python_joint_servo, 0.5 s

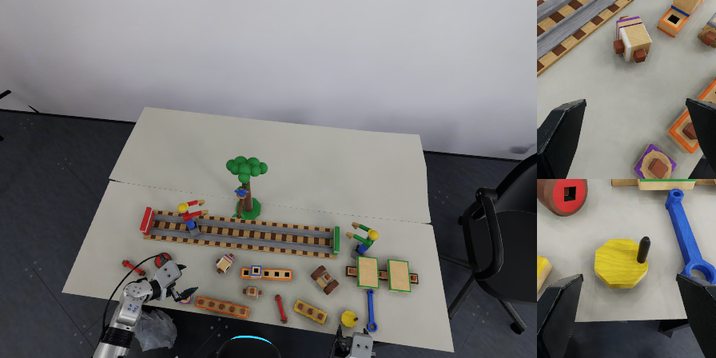R joints 45 -24 -24 -44 37 24 6, 162 -265 39, 86 -7 -51, -7 -100 0, 65. L joints 3 75 13 -10 -45 28 -49, 257 216 80, 47 -62 -62, -77 -64 6, 71. Camera 49 -21 1073, 49 3 -87, 9 -100 1
right.servo_j([0.782, -0.417, -0.425, -0.766, 0.647, 0.411, 0.110])
right.gripper.move(0.065)
left.servo_j([0.045, 1.301, 0.229, -0.182, -0.790, 0.491, -0.863])
left.gripper.move(0.071)

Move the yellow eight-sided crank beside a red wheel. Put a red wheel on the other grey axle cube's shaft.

right.servo_j([0.800, -0.407, -0.406, -0.768, 0.635, 0.404, 0.114])
right.gripper.move(0.064)
left.servo_j([0.079, 1.310, 0.304, 0.045, -0.770, 0.512, -0.835])
left.gripper.move(0.072)
